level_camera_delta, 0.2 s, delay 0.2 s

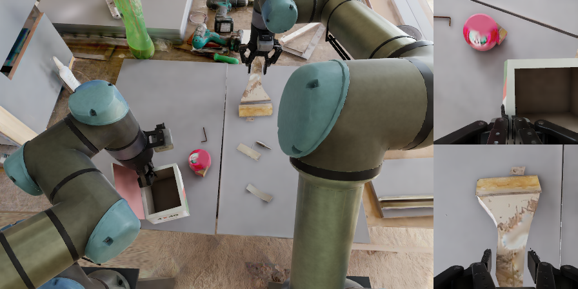R 130 659 633, -2 99 -11, -100 -1 2, 49. L -182 617 236, 3 100 0, 25 -1 -97, 5. Camera 765, -1 89 46, 100 2 0

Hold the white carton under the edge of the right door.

R517498435502514500460 L549504401499434498495
